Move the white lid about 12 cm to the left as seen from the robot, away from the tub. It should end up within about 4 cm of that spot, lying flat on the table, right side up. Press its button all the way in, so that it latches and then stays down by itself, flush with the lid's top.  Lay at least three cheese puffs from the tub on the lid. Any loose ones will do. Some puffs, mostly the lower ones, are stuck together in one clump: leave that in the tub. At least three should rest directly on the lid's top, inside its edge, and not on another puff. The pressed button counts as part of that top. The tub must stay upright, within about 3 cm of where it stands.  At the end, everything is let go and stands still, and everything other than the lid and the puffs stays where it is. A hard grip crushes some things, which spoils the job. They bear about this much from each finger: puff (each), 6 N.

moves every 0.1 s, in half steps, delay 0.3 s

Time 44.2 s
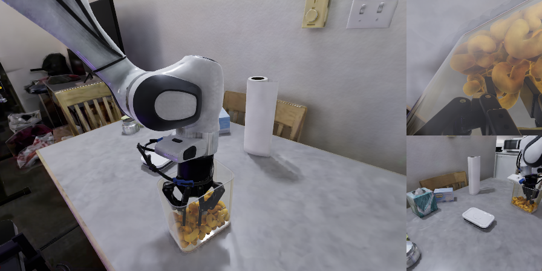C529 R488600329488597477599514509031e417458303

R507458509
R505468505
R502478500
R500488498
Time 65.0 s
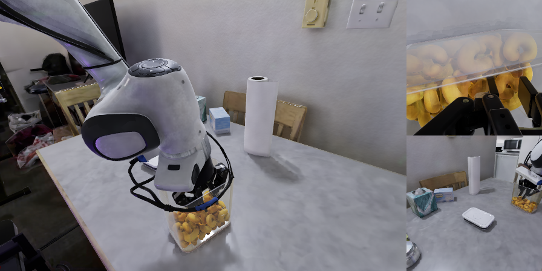C529 R499598339519596519585474547027e417454296

R512516502
R512516502
R512516502
R512516502
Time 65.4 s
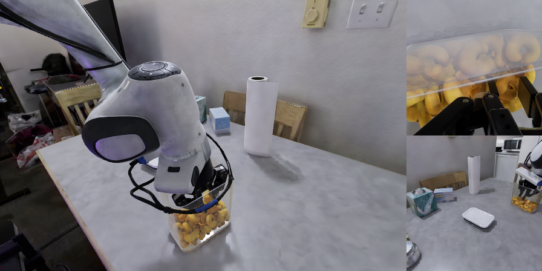C529 R499599339519596519585474547027e417455297

R510514501
R510510501
R508506503
R506504503
R504504503
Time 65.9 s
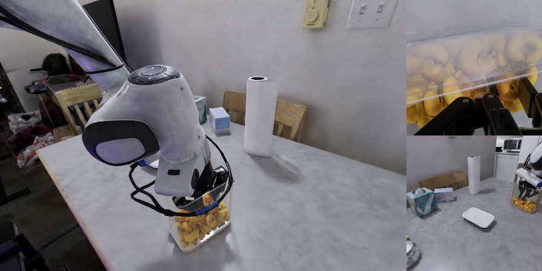C529 R500600339520596519584473546027e418455297

hold
hold
hold
R500502502500502502494
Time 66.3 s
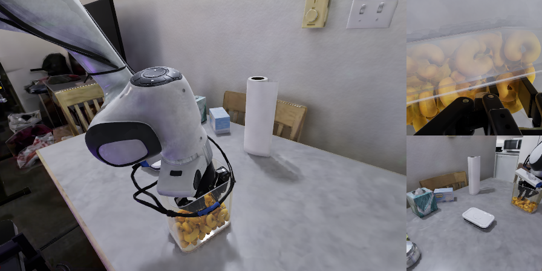C529 R501600339520596519584473546027e419456297

R500502502500502502494
R500500502
hold
hold
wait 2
